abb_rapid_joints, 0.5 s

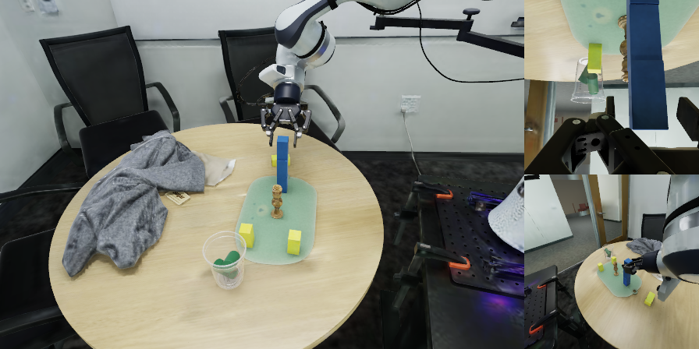R joints -59 54 37 -92 16 103 -132, 558 -116 173, -10 82 -56, -99 -11 2, 61. Camera 405 574 651, 23 -73 -64, -96 -27 -3
MoveAbsJ [-59.4,53.7,37.5,-91.7,15.6,103.3,-131.7], vmax, fine, tool0;
g_MoveTo 60.6;

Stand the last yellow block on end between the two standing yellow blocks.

MoveAbsJ [-60.1,53.1,38.0,-92.4,15.8,103.5,-131.5], vmax, fine, tool0;
g_MoveTo 59.9;
